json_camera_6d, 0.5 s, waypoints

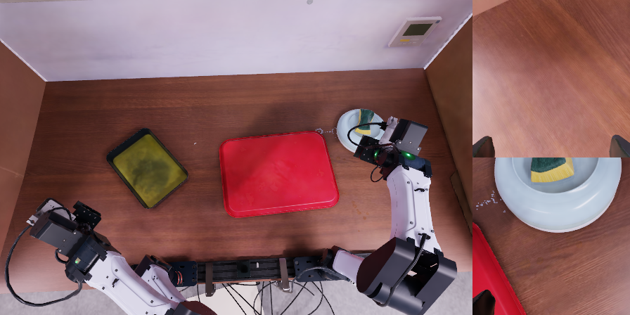R 420 -22 798, 22 -16 96, 92 37 -14, 75. L -449 164 708, -64 -15 76, 55 -78 31, 63. Camera 908, 0 -37 -93
{"right": {"position": [0.420, -0.022, 0.798], "rotation": [0.330, -0.916, -0.229, 0.919, 0.367, -0.143], "gripper": 0.075}, "left": {"position": [-0.449, 0.164, 0.708], "rotation": [-0.542, -0.612, -0.576, 0.547, -0.777, 0.312], "gripper": 0.063}}

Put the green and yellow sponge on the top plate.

{"right": {"position": [0.418, -0.022, 0.790], "rotation": [0.325, -0.912, -0.249, 0.920, 0.366, -0.141], "gripper": 0.076}, "left": {"position": [-0.449, 0.164, 0.709], "rotation": [-0.546, -0.613, -0.571, 0.546, -0.777, 0.312], "gripper": 0.064}}
